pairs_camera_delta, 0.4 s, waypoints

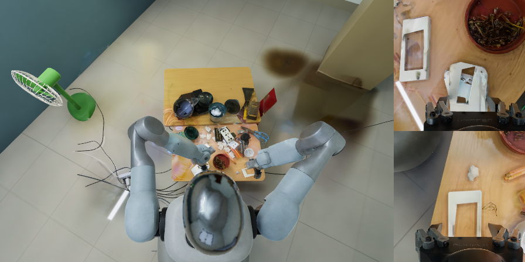R 355 257 1351, 0 39 92, -25 -89 38, 81. L 24 236 1356, 0 40 91, 59 74 -33, 66. Camera 1358, 0 -40 -92

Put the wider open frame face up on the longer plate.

R: position x=+0 y=+0 z=+0 rotation rx=+0.0 ry=+0.4 rz=-0.1 grip=-36 | L: position x=+0 y=-2 z=+0 rotation rx=+0.0 ry=+0.1 rz=-0.1 grip=+17
